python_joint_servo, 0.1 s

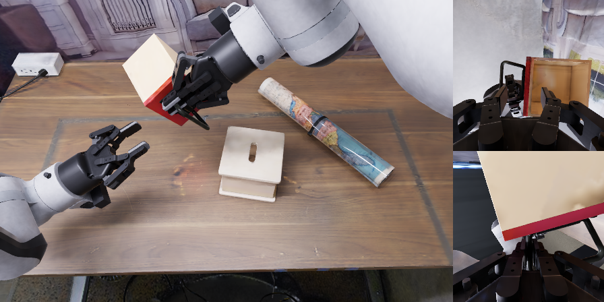R joints 0 4 16 -116 59 107 -62, 488 86 363, -22 80 -56, 2 -57 -82, 8. L joints 10 22 14 -142 -98 66 -63, 481 172 272, 38 -86 34, 91 40 1, 45. Camera 88 8 792, 57 -2 -82, -3 -100 0
right.servo_j([-0.003, 0.072, 0.284, -2.017, 1.025, 1.873, -1.079])
right.gripper.move(0.008)
left.servo_j([0.182, 0.391, 0.237, -2.474, -1.714, 1.155, -1.097])
left.gripper.move(0.045)

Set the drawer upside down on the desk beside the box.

right.servo_j([0.063, 0.091, 0.332, -2.015, 0.842, 2.035, -1.086])
right.gripper.move(0.000)
left.servo_j([0.192, -0.020, 0.356, -2.671, -1.498, 1.460, -1.272])
